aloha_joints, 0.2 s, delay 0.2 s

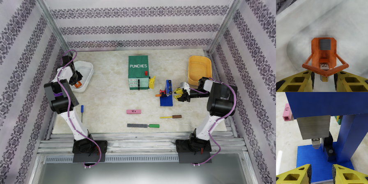R joints -14 106 57 -50 -66 -101, 305 -227 84, 16 90 -41, 98 -18 1, 26. L joints 15 116 87 -41 -8 -24, 434 454 69, 28 23 -93, 66 -75 1, 25. Camera -162 3 957, 49 1 -87, -1 -100 -2
[0.268, 2.018, 1.517, -0.723, -0.134, -0.427, 0.27, -0.243, 1.857, 0.987, -0.870, -1.150, -1.760, 0.28]

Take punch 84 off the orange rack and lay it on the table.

[0.268, 2.051, 1.524, -0.723, -0.133, -0.427, 0.28, -0.243, 1.857, 0.987, -0.870, -1.150, -1.760, 0.29]
